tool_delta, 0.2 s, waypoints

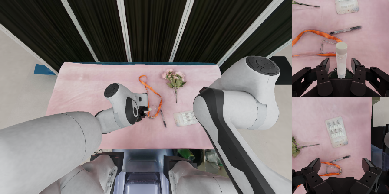R 270 539 168, 0 100 -1, -8 -1 -100, 85. L 5 705 203, 40 92 1, 1 1 -100, 46. Camera 849, 1 92 39, 100 -1 0

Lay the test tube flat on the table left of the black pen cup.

L500501499500500500454
